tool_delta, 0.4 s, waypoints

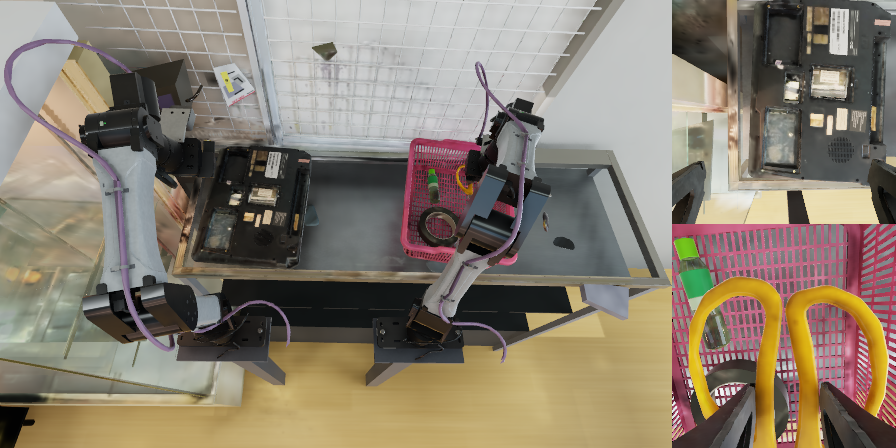R 373 761 531, 4 98 17, 97 0 -23, 34. L -286 595 449, 2 89 46, 100 -1 -2, 90. Camera 896, 2 88 47, 100 -2 0

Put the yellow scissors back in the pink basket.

R510517542503509484466 L500500500
